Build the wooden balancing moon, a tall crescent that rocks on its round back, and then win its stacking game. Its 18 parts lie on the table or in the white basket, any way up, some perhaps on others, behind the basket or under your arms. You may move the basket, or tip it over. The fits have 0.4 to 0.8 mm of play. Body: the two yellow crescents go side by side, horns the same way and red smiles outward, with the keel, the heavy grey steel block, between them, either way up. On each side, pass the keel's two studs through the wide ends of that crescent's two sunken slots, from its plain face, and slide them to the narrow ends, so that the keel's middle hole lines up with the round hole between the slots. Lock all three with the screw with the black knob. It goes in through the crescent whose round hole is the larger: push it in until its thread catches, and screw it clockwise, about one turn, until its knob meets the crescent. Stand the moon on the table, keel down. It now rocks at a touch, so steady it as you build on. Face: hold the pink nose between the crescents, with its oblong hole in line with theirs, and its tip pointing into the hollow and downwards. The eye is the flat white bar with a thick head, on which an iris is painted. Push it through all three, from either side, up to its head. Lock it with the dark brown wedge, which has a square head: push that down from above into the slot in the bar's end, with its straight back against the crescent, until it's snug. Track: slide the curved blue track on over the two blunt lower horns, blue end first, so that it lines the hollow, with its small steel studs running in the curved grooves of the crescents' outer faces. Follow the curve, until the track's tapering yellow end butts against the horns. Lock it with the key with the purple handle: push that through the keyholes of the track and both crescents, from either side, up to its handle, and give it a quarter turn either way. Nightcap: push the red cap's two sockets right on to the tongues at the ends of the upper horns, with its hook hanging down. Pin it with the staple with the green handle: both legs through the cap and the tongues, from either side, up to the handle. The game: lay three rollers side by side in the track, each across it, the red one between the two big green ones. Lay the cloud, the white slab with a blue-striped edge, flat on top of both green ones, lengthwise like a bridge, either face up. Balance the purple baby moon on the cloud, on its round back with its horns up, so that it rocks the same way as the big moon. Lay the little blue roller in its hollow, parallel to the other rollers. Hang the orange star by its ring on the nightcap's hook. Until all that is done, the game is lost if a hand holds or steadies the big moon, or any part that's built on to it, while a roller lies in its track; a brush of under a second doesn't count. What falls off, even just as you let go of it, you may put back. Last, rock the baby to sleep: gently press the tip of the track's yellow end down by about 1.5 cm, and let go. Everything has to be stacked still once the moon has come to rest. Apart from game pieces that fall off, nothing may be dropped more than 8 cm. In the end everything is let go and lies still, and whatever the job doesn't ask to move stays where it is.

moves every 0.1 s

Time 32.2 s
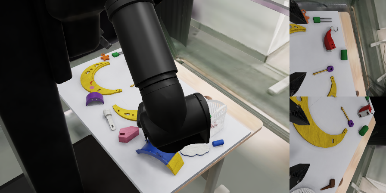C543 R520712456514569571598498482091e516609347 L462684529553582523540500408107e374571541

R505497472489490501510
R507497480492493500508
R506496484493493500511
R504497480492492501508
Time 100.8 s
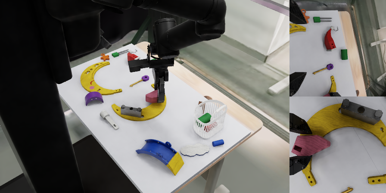C543 R517722484501600500484500599051e545596429 L462684529553582522539499408107e373572540

hold
hold
R501500500
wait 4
R500500500500500500518
R500500500500500500518
R500500500500500500516
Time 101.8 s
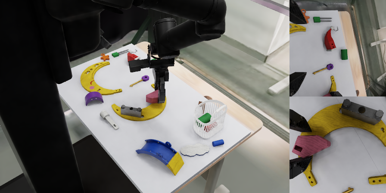C543 R517722484501600500484500599064e545596428 L462684529553582522539499408107e373572540

R500500500500500500507
hold
hold
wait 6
R500491500
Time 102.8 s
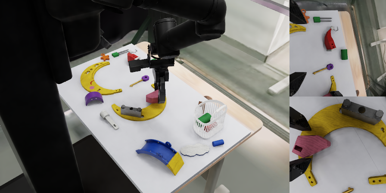C543 R517721484501600500484500599068e545595428 L462684529553582522539499408107e373572540

R500482500
R501468502
R501458502e518481487
R501472503e512489489
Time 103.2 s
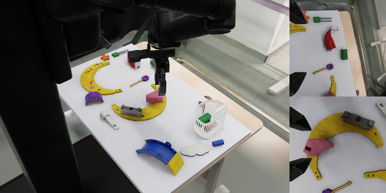C543 R517711484501600499483501599068e550590426 L462684529553582522539499408107e373572540

R500491503
hold
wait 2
R503497493503508501500 L496504498502507502500
R506494486505516503500 L492509496502515503500
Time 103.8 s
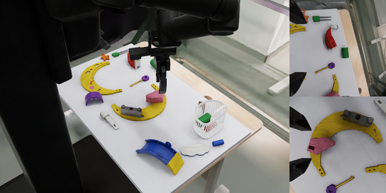C543 R519707483500600503491497600068e552590421 L461685528553583519532501405107e373571541

R506494480505518504506 L490511497502518504500
R505494482505518504506 L489511499503517504500
R504494482505518504508 L490510499503517503500
R504494482505518504505 L489510498502518504500
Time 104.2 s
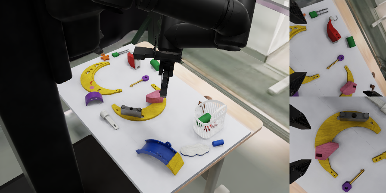C543 R522705476497599511518489598075e555592407 L457690526552585507506504400107e374568542

R503494481505518505506 L489510498502518504500
R504494481505518505500 L491510500503517503500
R505494481505518504506 L491511500503517504500
R505494482505518504505 L491510498502517504500
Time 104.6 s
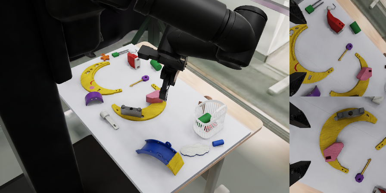C543 R525702470496598519541484590080e555594393 L452694524548588497482507402107e375568543

R504494482505519504506 L492509498502517503500
R505494482505519504505 L492510499502517503500
R504494481505518504506 L492510499502516503500
R506494481505518504500 L492510499502516503500
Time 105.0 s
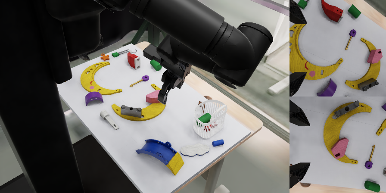C543 R528699463498596529566479572088e552595377 L447698523540590486454507412107e374570541

R505494481505518504506 L492510498502517503500
R506494482504518504500 L492510497502517503500
R505494481504518504506 L491510497502517503500
R506494482505519504500e484499467 L491511497502517503500
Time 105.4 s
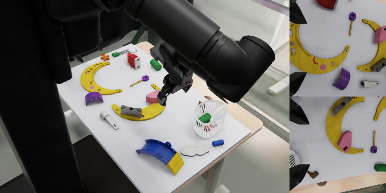C543 R531696456502593536584479550094e547595365 L443703521531593479431507428107e372574539

R505495481505518504505e484497468 L492511497502516503500
R505495481505518504500 L493510497502516503500
R506495481505518504505 L492510497501517503500
R507494481505518503500 L492510497501517502500
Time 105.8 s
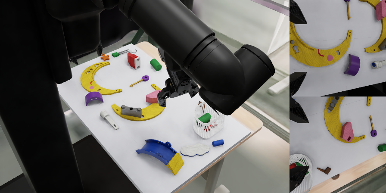C543 R534693449508590543595480524099e543591354 L439707520520595475415504448107e372579537

R507494480505518503506 L492511498502517502500
R506495481505518504505 L492511497502517503500
R506495480504518504506 L493510496502517503500
R507495480504518504500 L493510497502517503500
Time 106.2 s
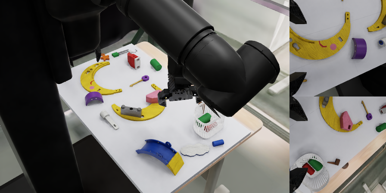C543 R537690442515587547599484497106e540584346 L434711518508596474404501472107e372584535

R507495480505518503500 L497506498501509502500
R507496480505518503500 L502502500
R505497478504518504500 L502500500
R506496479504518504500
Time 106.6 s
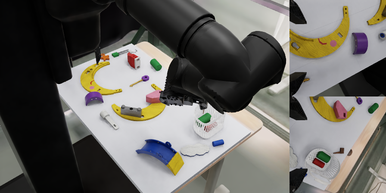C543 R541687436524584549595490469107e539578342 L433712518506596474403500477107e373586535

R502499486502510503500
R501500487501509502500
R503498488503512502500
R501498487503511503500
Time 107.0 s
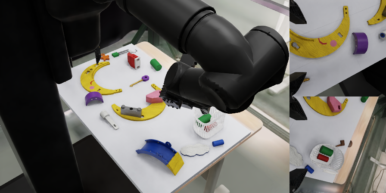C543 R543685432530582548589495455107e539574340 L433712518506596474403500477107e373586535

R499501490501506502500
R500501491500505501500
R501499492501506502500
R501499491501507502500
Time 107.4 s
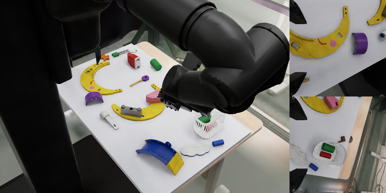C543 R544684429532582547585497447107e539572340 L434712518506596474403500477107e373586535

R501499491501507502500
R500500492502507502500
R500500493501505501500
R499502495
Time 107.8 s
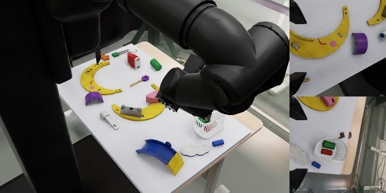C543 R544684427535581547580500441107e539571339 L434712518506596474403500477107e373586535

R499501497
R499501499
hold
R499501499
R498501499
R498501499
R499501499
R498501499
R498501499
R498501499
R499501499
R499501499
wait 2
L500507499500500500485
